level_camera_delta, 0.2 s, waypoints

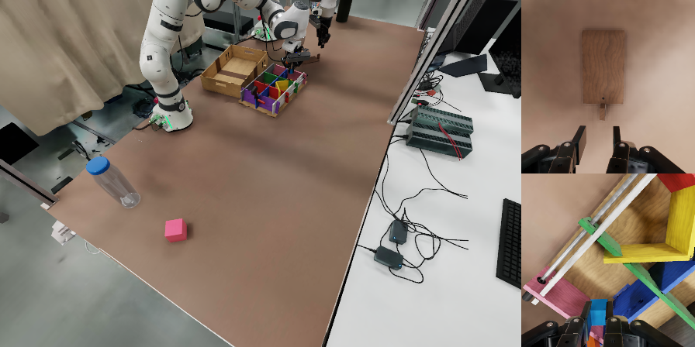R 158 754 1273, -4 98 19, -98 0 -20, 19. L 381 768 1591, 1 100 1, -34 -1 94, 33. Camera 858, -2 81 59, 100 2 0

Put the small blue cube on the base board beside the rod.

R499523499500500500481 L500500500500500500501
